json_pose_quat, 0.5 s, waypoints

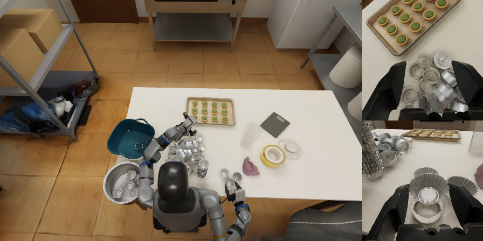R 101 -284 52, 96 20 -18, 20 -98 0, 51. L 396 -86 169, 58 -50 -65, -74 -66 -15, 60. Camera -193 -20 1123, 56 -1 -83, -3 -100 -1
{"right": {"position": [0.101, -0.284, 0.052], "rotation": [0.066, -0.764, -0.079, -0.637], "gripper": 0.051}, "left": {"position": [0.396, -0.086, 0.169], "rotation": [0.105, 0.814, -0.400, 0.407], "gripper": 0.060}}

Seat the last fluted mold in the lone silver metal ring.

{"right": {"position": [0.097, -0.283, 0.022], "rotation": [0.074, -0.769, -0.076, -0.631], "gripper": 0.040}, "left": {"position": [0.396, -0.086, 0.170]}}
